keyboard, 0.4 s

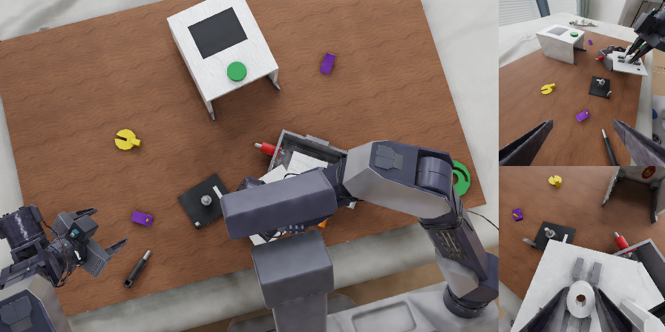R 41 1217 106, -18 97 17, 66 -1 75, 30. L -262 1152 59, 46 79 41, 73 -7 -68, 77. Camera 1342, 0 99 15, 100 0 0

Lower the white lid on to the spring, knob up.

R> a41 f4 w6 x30
